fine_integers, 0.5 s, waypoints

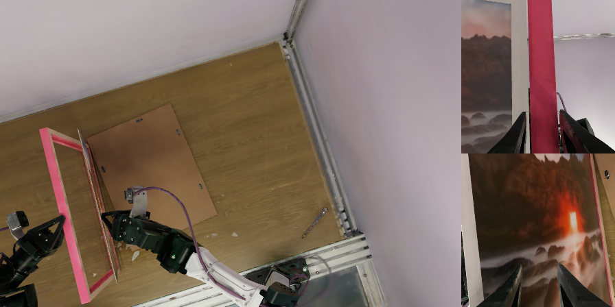R 343 77 254, 48 73 -48, -14 -48 -87, 23. L 366 169 322, 52 -85 -7, 0 -8 100, 21. Camera 331 -248 1233, 8 -2 -100, -29 -96 0
34279,7682,25392,-20550,4545,-4418,2269,36581,16865,32250,16025,4134,4473,2089

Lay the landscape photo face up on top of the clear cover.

34658,8157,27293,-20135,3443,-5307,2158,36730,17041,32153,15970,4422,4413,0
